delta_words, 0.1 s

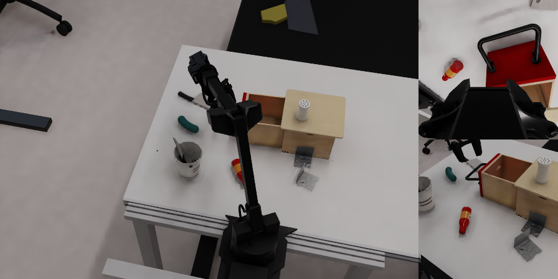R 36 992 883, 42 87 -26, 49 3 87, 48. Camera 1118, -1 79 62, 100 1 0

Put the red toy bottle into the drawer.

R right 17 up 12 near 33 tipnear 2 cw 10 tipright 2 open 1
